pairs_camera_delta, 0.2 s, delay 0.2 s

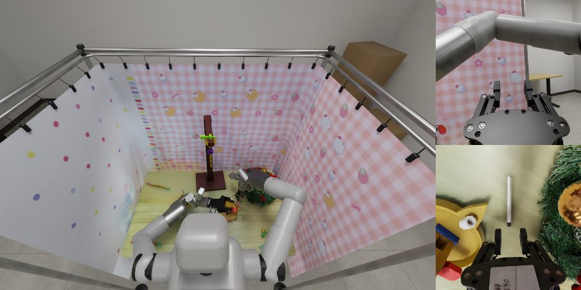R 155 362 1200, -1 69 73, 85 -37 37, 26. L 64 313 901, 83 -10 -55, -33 72 -62, 34. Camera 1173, 1 -69 -72

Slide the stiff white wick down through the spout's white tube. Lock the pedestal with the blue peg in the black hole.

R: position x=+0 y=+0 z=+0 rotation rx=+0.0 ry=+0.1 rz=+0.0 grip=+1 | L: position x=-60 y=-25 z=+28 rotation rx=-6.8 ry=-6.2 rz=-18.5 grip=-1
